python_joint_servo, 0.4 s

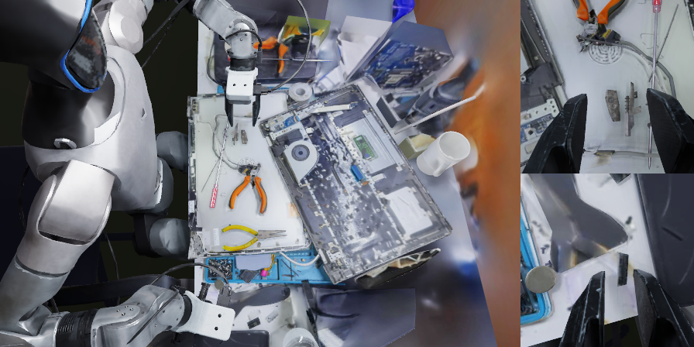R joints 36 -50 -22 -35 90 55 -37, 126 -292 18, 37 -15 -92, -28 -96 4, 18. L joints -35 78 -41 -27 -34 23 -56, 201 88 81, -5 -67 -74, -100 8 0, 39. Camera 222 -244 712, 2 32 -95, 100 -5 0
right.servo_j([0.634, -0.878, -0.391, -0.615, 1.564, 0.965, -0.653])
right.gripper.move(0.018)
left.servo_j([-0.603, 1.354, -0.708, -0.479, -0.592, 0.405, -0.976])
left.gripper.move(0.039)

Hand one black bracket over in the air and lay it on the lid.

right.servo_j([0.615, -0.864, -0.354, -0.583, 1.499, 0.950, -0.616])
right.gripper.move(0.019)
left.gripper.move(0.038)
